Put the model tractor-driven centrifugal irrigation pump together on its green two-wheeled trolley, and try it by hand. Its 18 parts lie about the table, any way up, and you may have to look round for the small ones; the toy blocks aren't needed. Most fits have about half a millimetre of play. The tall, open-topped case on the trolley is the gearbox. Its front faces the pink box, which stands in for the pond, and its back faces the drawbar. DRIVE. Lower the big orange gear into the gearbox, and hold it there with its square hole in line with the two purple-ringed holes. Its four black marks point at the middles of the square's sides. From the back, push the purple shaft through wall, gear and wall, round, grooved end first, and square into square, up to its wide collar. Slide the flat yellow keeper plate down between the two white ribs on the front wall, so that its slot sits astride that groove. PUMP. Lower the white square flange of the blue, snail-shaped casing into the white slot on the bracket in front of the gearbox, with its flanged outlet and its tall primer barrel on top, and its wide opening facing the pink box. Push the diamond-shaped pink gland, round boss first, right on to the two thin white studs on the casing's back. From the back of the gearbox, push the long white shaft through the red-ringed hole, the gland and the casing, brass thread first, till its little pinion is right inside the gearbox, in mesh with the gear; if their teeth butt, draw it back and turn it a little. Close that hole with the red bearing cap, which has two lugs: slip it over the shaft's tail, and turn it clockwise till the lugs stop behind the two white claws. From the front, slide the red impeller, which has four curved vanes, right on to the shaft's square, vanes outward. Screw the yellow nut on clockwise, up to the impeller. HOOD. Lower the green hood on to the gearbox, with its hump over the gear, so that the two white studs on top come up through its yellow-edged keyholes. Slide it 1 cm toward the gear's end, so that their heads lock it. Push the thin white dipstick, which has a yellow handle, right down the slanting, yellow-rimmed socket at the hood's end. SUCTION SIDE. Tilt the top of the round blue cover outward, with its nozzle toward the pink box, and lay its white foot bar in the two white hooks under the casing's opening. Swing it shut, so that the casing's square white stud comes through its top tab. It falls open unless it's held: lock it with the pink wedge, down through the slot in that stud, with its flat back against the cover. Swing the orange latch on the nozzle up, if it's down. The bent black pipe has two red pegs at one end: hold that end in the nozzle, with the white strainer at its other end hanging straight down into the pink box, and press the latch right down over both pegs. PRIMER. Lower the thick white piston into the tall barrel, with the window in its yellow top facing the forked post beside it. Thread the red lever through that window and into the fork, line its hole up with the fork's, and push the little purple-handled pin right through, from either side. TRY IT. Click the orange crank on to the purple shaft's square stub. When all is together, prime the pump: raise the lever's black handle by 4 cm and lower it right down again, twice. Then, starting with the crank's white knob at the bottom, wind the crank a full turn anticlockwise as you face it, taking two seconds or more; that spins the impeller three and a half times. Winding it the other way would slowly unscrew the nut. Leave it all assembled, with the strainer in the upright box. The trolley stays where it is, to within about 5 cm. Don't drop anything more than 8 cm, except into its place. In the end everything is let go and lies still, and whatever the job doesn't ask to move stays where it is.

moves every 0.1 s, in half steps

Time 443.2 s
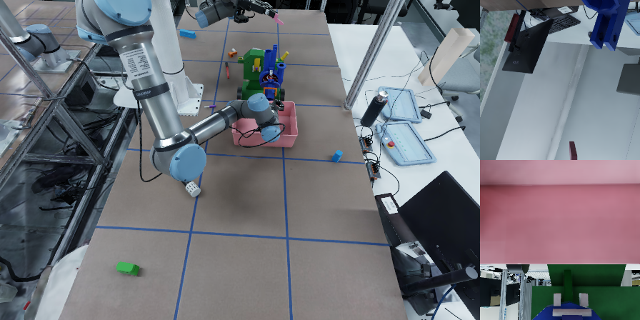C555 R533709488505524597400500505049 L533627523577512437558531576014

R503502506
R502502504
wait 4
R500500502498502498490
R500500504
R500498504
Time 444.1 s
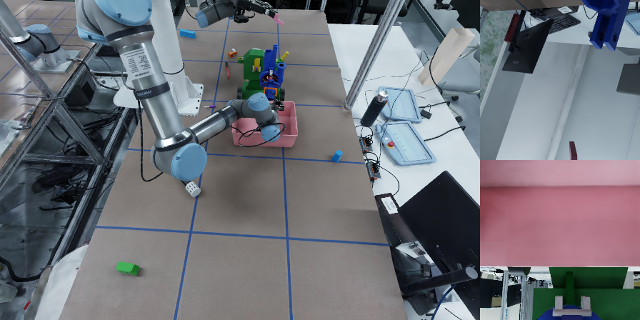C555 R533710489506525597400500506049 L533627523577512437558531576014

R499496506496500500490
R499496506
R499496506494500501490
R499496506492500501490
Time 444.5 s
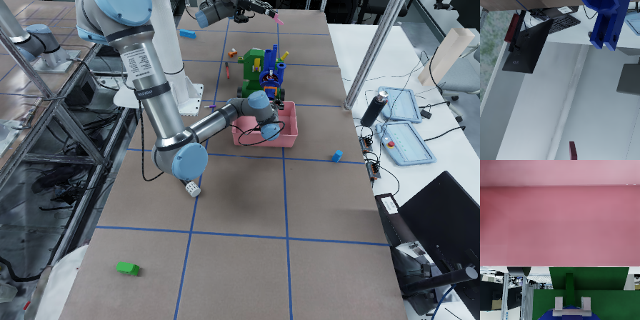C555 R533710490506526596400500507049 L533627523577512437558531576014

R501496506492500501490
R501496506492500501490
R500496504492498501490
R502494504492498499490
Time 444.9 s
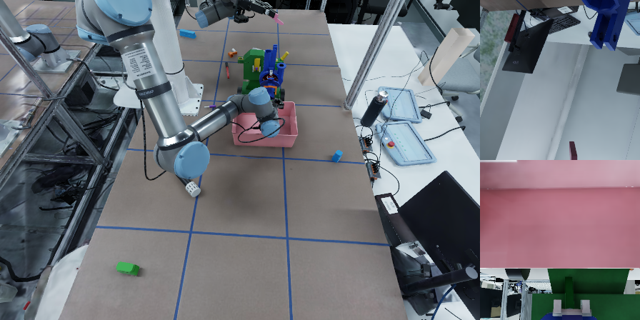C555 R533710491506530595400500507049 L533627523577512437558531576014

R502492502492500499490
R502492502492500499490
R502492502490500501490
R502492502490500501490
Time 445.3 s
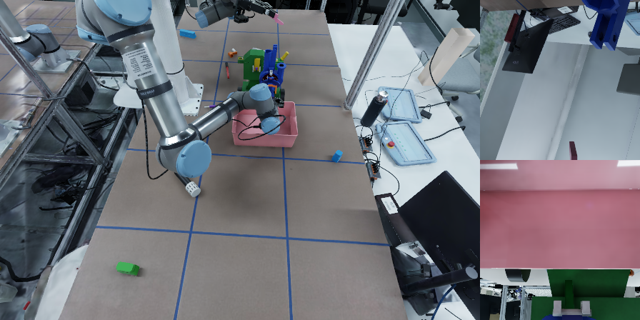C555 R533710491506534594400500506049 L533627523577512437558531576014

R502492502490500501490
R502492502490500501490
R500492504490500501490
R500492504490500501490
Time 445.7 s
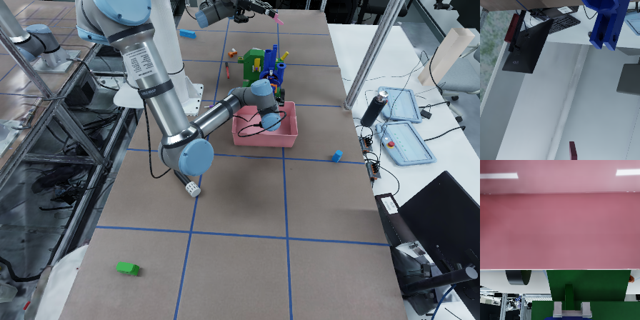C555 R533709491506538592400500507049 L533627523577512437558531576014

R500492504492500499490
R500494504494498499490
R500494504
R500494504
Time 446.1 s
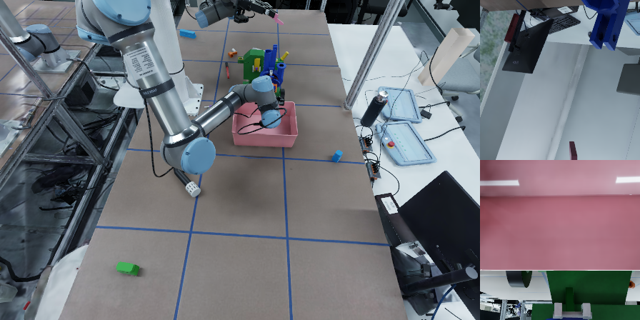C555 R533709491506541591400500507049 L533627523577512437558531576014

R500494504
R500496504
R500496502
R500496502
R500496502
R500496502
R500496502
R500496502
R500496502
R500496502
R500494504496500500490
R500492504492500501490
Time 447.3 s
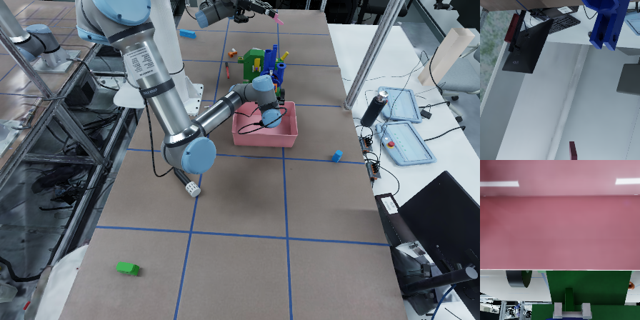C555 R533709491506542591400500506049 L533627523577512437558531576014

R501492506488500501490
R501490506484500502490
R501490506484500502490
R501488508484500500490
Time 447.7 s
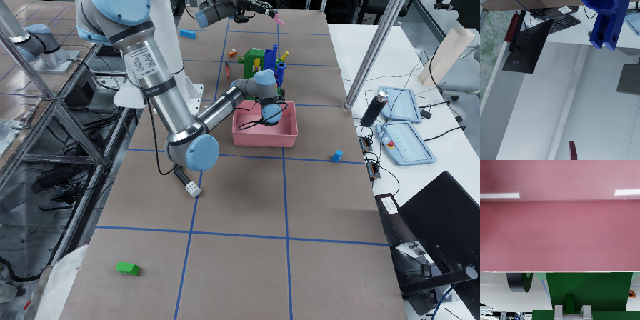C555 R533709492506547588400500507049 L533627523577512437558531576014

R501488508484500500490
R499488508486500499490
R499488508486500499490
R499488508486498501490
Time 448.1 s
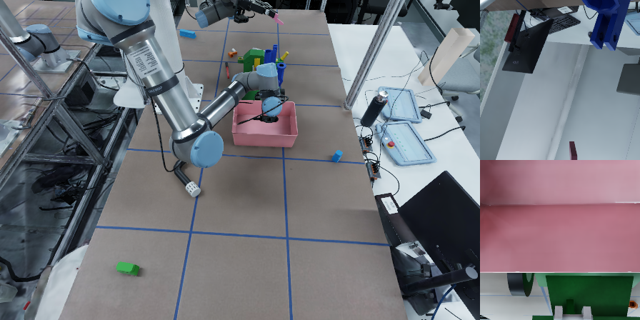C555 R533708493506553584400500507049 L533627523577512437558531576014

R501488506486498501490
R501488506486498501490
R502490504486500501490
R503490506486500501490
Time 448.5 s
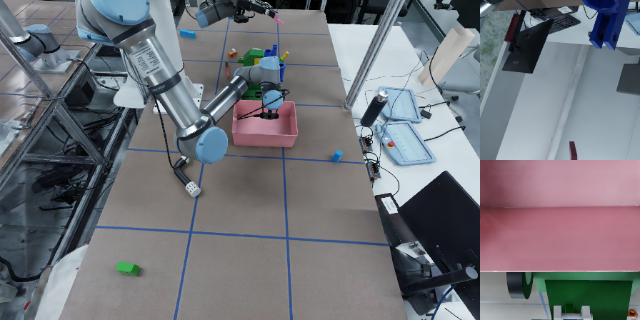C555 R533707493506558581400500507049 L533627523577512437558531576014

R501490506488500501490
R501490506488500501490
R501490506488500501490
R501490506488500499490
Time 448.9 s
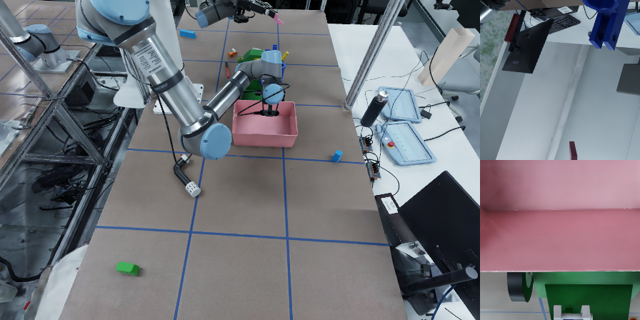C555 R533706494505562578400500507049 L533627523577512437558531576014

R501490506486500499490
R501490508486498499490
R503490508486498501490
R503490508486498501490
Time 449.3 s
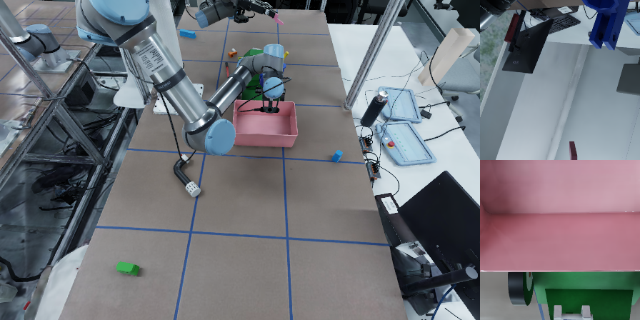C555 R533705494505567574400500507049 L533627523577512437558531576014

R501490508488500501490
R501490508488500501490
R501492506490500501490
R501494506494500501490
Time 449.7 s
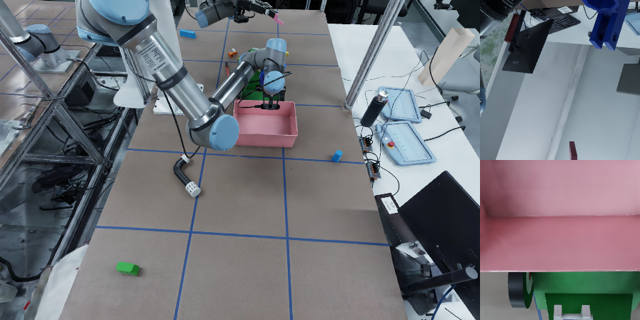C555 R533704495505571570400500507049 L533627523577512437558531576014

R500496504
R500498504
R500498502
hold
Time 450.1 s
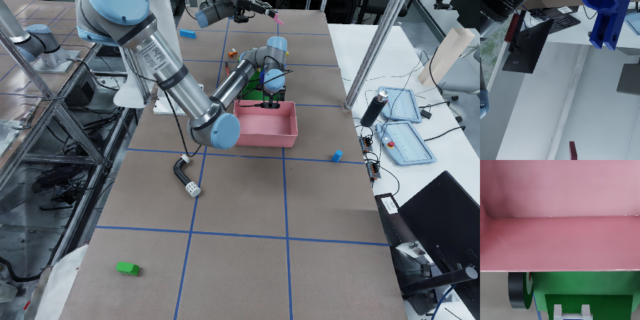C555 R533704495505572569400500507049 L533627523577512437558531576014

hold
R500498502498498500490
R500498502496498500490
hold
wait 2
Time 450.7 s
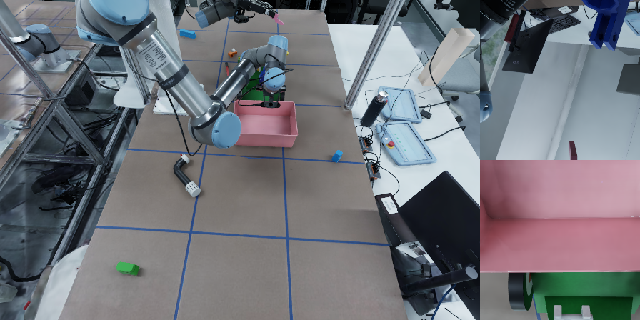C555 R533704495505573568400500506049 L533627523577512437558531576014

hold
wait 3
L507504489508502499490
L532514461526502496490
L569526425551506489490
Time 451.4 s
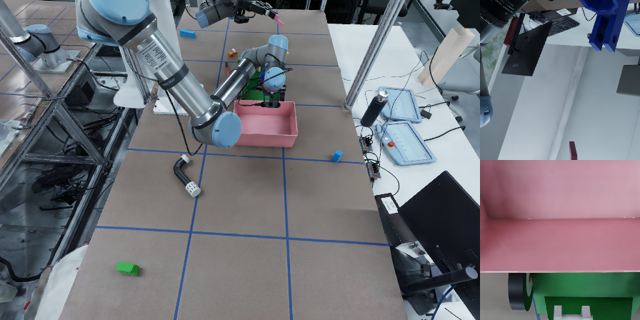C555 R533704495505573568400500506049 L535628521576514437558528576014

L608532395579508486490
L643532380599512484490
L661524380611514487490
L663510398612514493490
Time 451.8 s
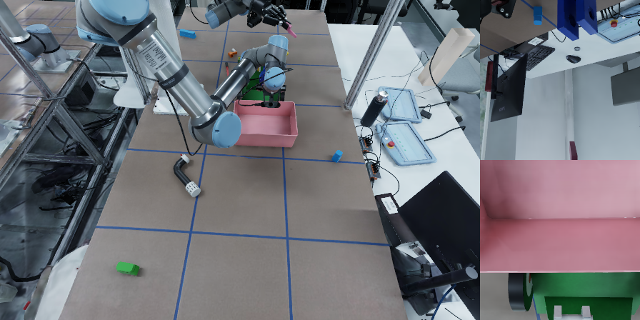C555 R533704495505573568400500506049 L550632507575532442562495578014

L645494422600512498490
L612486449578510500490
L574484471552506501490
L543488486530504501490
